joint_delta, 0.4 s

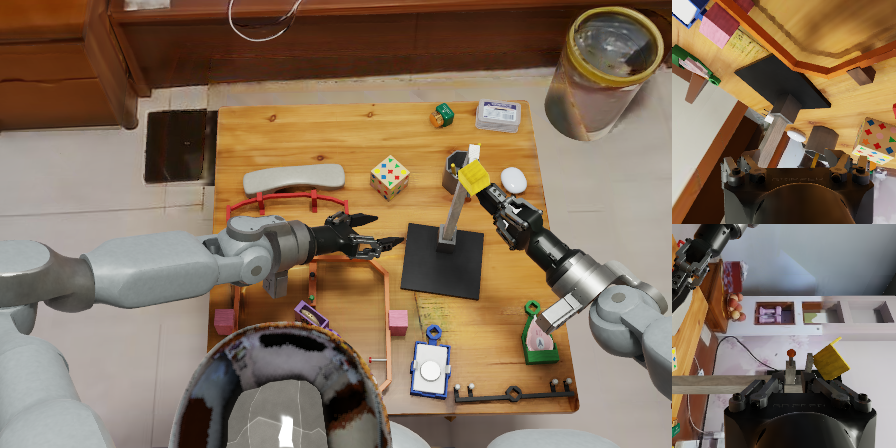R joints -30 5 -48 107 -28 10 38, 484 -248 330, 76 65 1, 0 -1 100, 20. L joints 7 -55 75 -87 89 3 -2, 503 -124 128, 35 -82 -44, 73 54 -42, 78. Camera -64 -32 1318, 44 0 -90, 0 -100 0

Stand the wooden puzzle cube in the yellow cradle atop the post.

R491415493487421557543499 L464458517555531451557501
